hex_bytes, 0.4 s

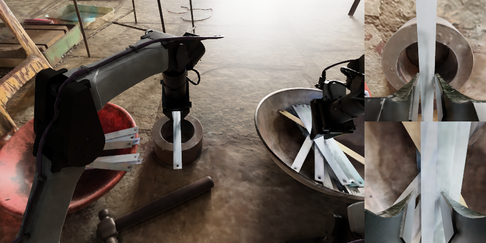R 395 492 414, -2 89 45, 100 2 0, 36. L -30 453 461, -2 94 34, 100 1 1, 21. Camera 576, -2 72 70, 100 3 0

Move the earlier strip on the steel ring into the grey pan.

84A7C26DD80080080092C7FC7FE7FE8128007FEFFF
